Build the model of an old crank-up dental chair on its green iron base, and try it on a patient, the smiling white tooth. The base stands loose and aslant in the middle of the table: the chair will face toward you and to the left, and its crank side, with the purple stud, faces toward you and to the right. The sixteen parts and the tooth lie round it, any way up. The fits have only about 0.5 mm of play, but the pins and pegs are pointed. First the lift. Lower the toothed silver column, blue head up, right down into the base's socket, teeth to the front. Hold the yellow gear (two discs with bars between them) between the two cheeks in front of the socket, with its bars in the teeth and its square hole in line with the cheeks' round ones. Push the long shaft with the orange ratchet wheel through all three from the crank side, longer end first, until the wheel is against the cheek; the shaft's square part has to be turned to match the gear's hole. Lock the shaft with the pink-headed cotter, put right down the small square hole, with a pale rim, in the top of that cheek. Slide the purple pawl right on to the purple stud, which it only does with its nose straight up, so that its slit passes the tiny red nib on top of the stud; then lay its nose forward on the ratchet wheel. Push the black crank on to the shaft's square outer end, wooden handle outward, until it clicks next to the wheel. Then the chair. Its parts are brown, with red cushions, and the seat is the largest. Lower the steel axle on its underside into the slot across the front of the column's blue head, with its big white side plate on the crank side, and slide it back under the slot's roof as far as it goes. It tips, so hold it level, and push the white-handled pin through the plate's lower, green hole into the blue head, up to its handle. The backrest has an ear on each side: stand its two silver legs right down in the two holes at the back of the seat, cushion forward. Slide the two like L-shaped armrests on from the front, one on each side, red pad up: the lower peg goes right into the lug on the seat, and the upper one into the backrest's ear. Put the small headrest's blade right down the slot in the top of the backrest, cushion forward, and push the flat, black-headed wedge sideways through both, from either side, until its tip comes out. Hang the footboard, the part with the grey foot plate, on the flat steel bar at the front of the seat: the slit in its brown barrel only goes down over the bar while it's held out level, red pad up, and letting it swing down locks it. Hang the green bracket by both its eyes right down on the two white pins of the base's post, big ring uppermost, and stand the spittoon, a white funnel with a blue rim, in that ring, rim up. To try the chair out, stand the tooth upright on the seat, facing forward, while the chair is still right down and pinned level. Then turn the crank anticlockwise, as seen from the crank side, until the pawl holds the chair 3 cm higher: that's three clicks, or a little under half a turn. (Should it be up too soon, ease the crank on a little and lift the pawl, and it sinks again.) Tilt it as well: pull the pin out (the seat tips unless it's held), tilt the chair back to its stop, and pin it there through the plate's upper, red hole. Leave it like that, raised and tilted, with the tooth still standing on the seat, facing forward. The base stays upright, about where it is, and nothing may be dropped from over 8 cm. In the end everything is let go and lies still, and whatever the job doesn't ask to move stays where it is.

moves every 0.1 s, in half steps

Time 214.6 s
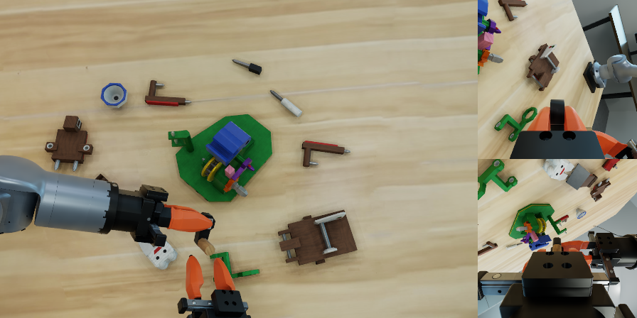C573 R487648260474550583586551496031 L488651270588548496458580542013

L503498494
hold
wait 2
R499504506
R499508510
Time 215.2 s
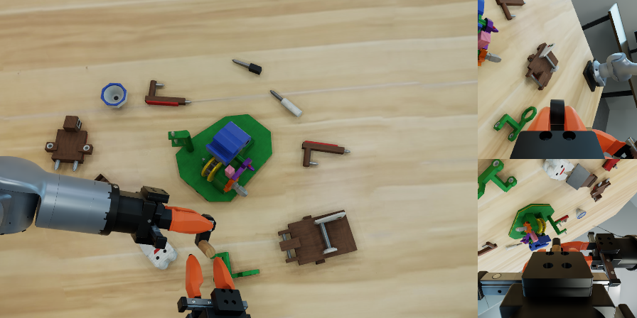C573 R486649261474550583586551496031 L488651270588548496458580543013

R498508512498500498500
R497506512
R497502508
R499504506
